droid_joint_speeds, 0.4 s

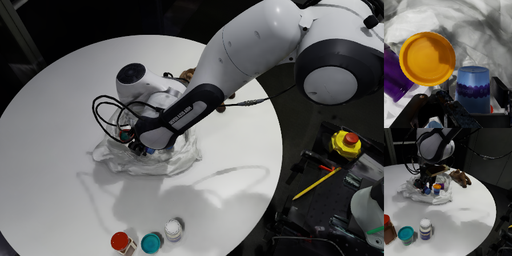R joints 6 49 5 -92 -8 143 14, 672 127 25, 0 0 -100, -1 100 0, 58. Camera 304 468 866, 28 -47 -84, -86 -51 0

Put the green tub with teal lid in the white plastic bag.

[0.00, -0.25, 0.03, -0.12, 0.02, -0.13, 0.01, 0.34]
